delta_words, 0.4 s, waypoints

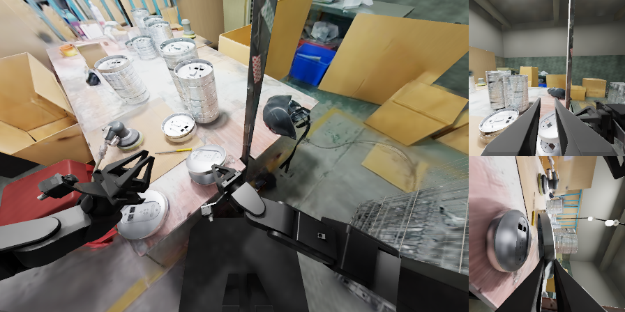R -64 369 174, -66 12 74, -3 -99 13, 14. L -206 256 150, 61 -29 74, 77 0 -64, 23. Base. Camera 461, -1 86 51, 100 1 0

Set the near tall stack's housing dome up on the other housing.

R left 2 down 6 near 1 tipaway 2 tipright 2 close 14 L right 0 tipaway 0 open 1 B500500500
